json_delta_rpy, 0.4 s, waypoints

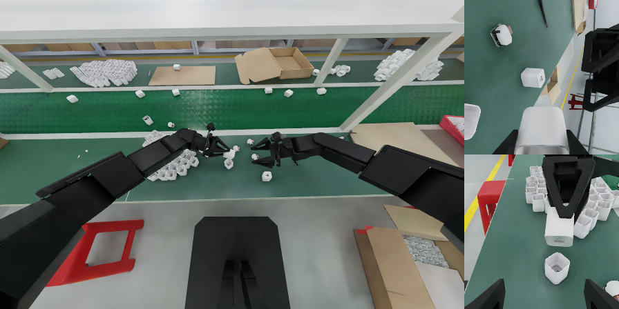R 472 -63 147, 0 95 -31, 100 -1 -1, 59. L 503 51 127, -12 -92 -37, -15 -35 92, 34. Base. Camera 216 24 593, 50 0 -86, 0 -100 -1

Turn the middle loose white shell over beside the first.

{"right": {"position": {"x": 4.6, "y": 13.6, "z": 10.6}, "rotation": {"roll": 16.5, "pitch": -0.6, "yaw": 0.6}, "grip": 0.60}, "left": {"position": {"x": -25.6, "y": -26.0, "z": 13.4}, "rotation": {"roll": -18.1, "pitch": 8.9, "yaw": 7.2}, "grip": 0.28}}
